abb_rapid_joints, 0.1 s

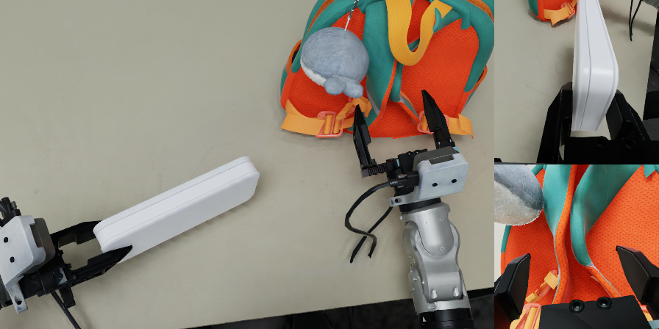R joints -15 -23 1 7 17 -13 7, 382 -162 134, 96 21 21, 20 -98 8, 79. L joints 2 90 -30 -8 -69 -28 -46, 223 171 120, 44 -84 -33, -88 -48 3, 29. Camera 100 22 681, 35 0 -93, -1 -100 0
T_ROB_R: MoveAbsJ [-15.3,-22.5,0.9,6.6,17.2,-13.3,6.7], vmax, fine, tool0;
T_ROB_R: g_MoveTo 78.9;
T_ROB_L: MoveAbsJ [1.5,89.9,-29.8,-7.7,-68.7,-28.4,-46.3], vmax, fine, tool0;
T_ROB_L: g_MoveTo 28.8;

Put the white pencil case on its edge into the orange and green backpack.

T_ROB_R: MoveAbsJ [-15.7,-22.3,1.0,6.7,17.1,-13.3,6.6], vmax, fine, tool0;
T_ROB_R: g_MoveTo 79.6;
T_ROB_L: MoveAbsJ [3.9,97.0,-26.6,-11.4,-75.4,-28.7,-43.3], vmax, fine, tool0;
T_ROB_L: g_MoveTo 0.0;
